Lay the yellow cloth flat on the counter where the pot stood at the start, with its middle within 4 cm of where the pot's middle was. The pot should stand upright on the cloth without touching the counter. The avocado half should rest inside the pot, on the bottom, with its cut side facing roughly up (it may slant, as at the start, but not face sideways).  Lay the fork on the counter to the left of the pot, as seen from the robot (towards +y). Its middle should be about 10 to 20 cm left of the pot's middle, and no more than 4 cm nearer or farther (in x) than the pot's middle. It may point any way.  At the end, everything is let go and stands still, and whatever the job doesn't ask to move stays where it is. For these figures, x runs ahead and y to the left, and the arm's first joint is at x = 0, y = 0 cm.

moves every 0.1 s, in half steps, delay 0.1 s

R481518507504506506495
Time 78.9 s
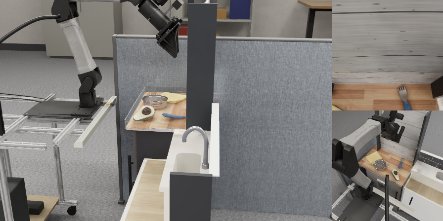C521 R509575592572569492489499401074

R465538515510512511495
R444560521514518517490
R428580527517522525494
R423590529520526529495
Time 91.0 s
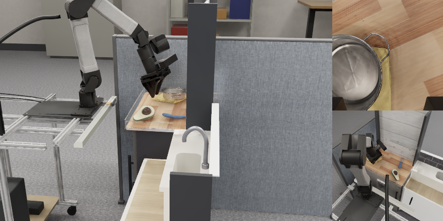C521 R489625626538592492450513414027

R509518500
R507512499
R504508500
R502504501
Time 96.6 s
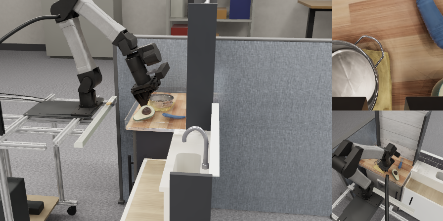C521 R479627596538592506477515404007

R504498500501500498515
hold
hold
hold
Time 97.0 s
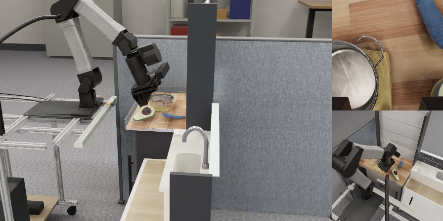C521 R479627596538592506477515404023

hold
R493470497
R482440492501498498500
R477426474502482496511
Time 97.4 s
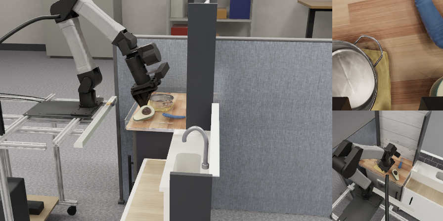C521 R479625596538592505476515404023

R476426461505464494511
R472452454506448496516
R469470462509438500508
R475480469509430500517
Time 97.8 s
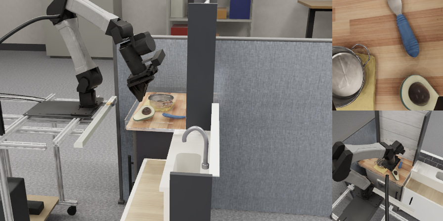C521 R477614586543590508485515402041

R481480469511430496510
R488484483509444495506
R491484487508450493508
R492486490510454493509
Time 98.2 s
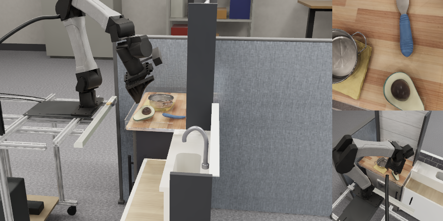C521 R474611578540589521510518402057

R493484486510458493506
R497486488507466494500
R498488495507470494507
R496490498507474494508
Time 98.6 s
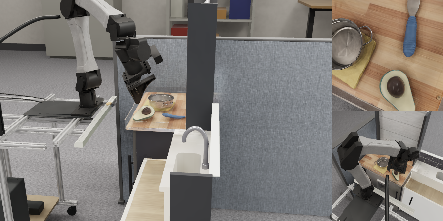C521 R473610575538588529527519406066

R498490495506476496506
R499490493506478496500
R501490494506478496500
R499490493506482496500
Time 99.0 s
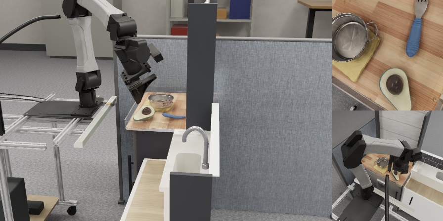C521 R473608572536587533536520409074

R500492500506486496500
R500494504506490496500
R503496508505494498500
R504496506505496498500
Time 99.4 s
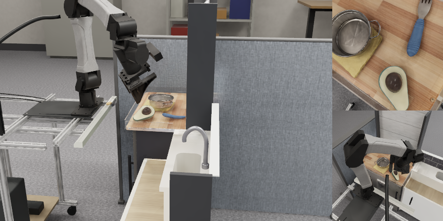C521 R472608571535587536542520411074

R505498504
R505498504
R505498504
R504498502
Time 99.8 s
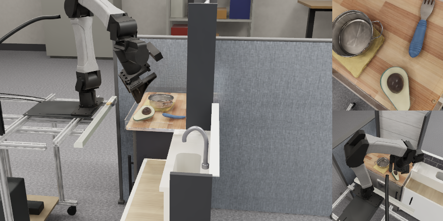C521 R472608572535586537543521412074

hold
hold
hold
hold
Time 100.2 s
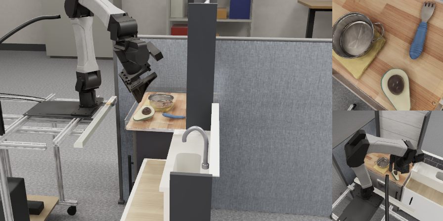C521 R473607572535585538543522412074

R523518508
R543538517500498500500
R542536515
R544544520
R542542519500504500500
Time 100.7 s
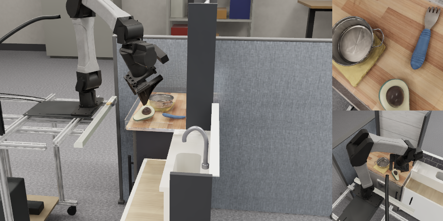C521 R478611574534585540546522414074

R540544518
R528548515
R515546507
R505542502
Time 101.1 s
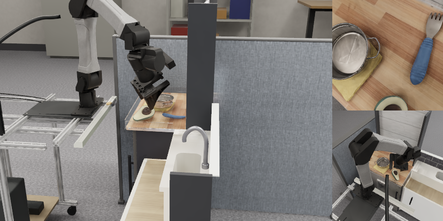C521 R483616576534585540546522414074

R504538502
R504532502
R503526503
R499526506
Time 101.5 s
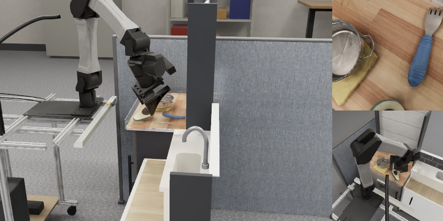C521 R483621576534585539545522414074

R498526510
R495530511
R495524511
R496520509
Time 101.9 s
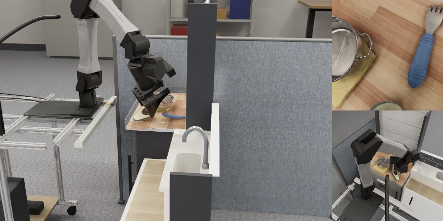C521 R483623576535585539545521413074

R499514508
R497512507
R496512509
R496512509
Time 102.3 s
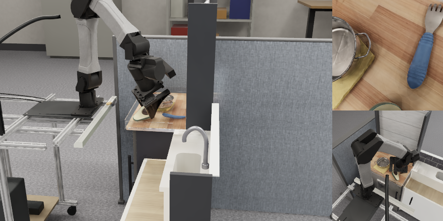C521 R483624576535585539545521413074

R497510507
R498504504
hold
hold
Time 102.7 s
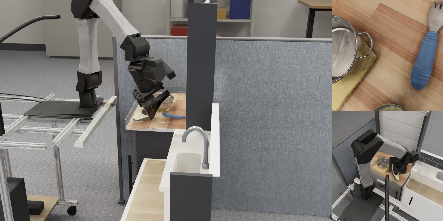C521 R483625577535585539544522413074

hold
hold
R498500499499498502460
R498500499499498502460
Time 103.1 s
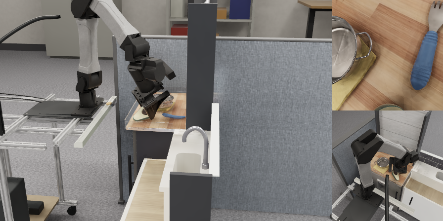C521 R483625577535585539544522413067

R498500499499498502460
R499500497497498501460
R499500497497498501460
R499500497497498501460
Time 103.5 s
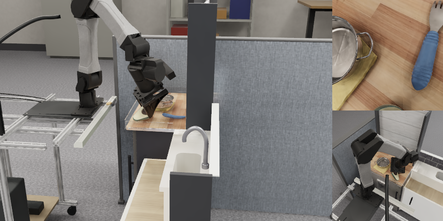C521 R483625578534585539544522413047

R499500497497498501460
R499478497
R499454497
R506426520500506500490
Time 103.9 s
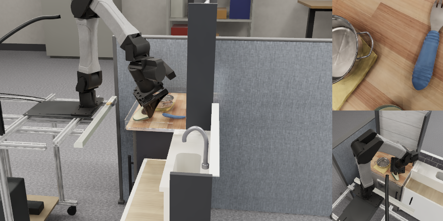C521 R483624578533586539544523413047

R516402542500512496490
R523416570500520496490
R525444584503528499490
R524472581505532502490
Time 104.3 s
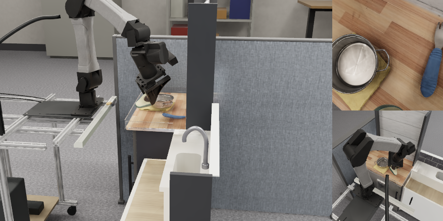C521 R485613585535586537544519412047

R533492577505534502490
R540496567504534500490
R546494558502532496490
R541492541503530493490
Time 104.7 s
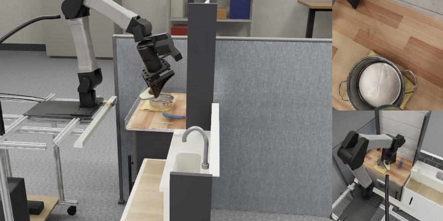C521 R489613598534588534536522409047

R539492531503526493490
R532492526503522493490
R530492525502518495490
R529494524502514495490
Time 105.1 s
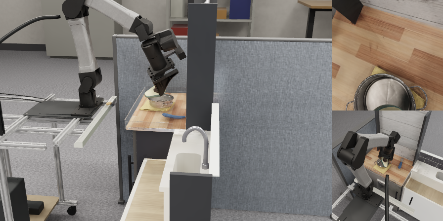C521 R494613604538587530528521406047

R525496518502514495490
R525496513502512495490
R525494513504510495490
R522496514503508497490
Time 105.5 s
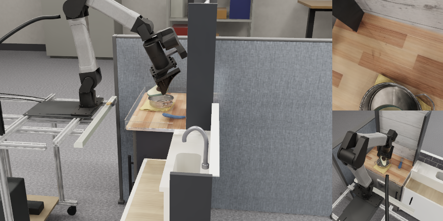C521 R496613607540587528524520405047

R523494517503508497490
R521490512502508495490
R522486505503506493490
R522484501504506491490
